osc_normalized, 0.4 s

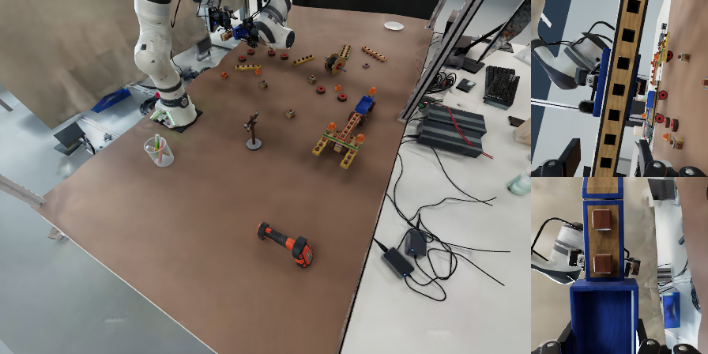R 62 -18 237, -94 29 -19, 19 -3 -98, 53. L -33 57 226, 95 -31 4, -1 -16 -99, 55. Camera 821 -1087 765, -29 48 -83, 87 49 -2

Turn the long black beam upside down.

[-0.011, 0.035, 0.030, -0.036, 0.091, -0.012, 0.71, 0.055, -0.017, 0.001, 0.005, -0.004, 0.004, -0.23]
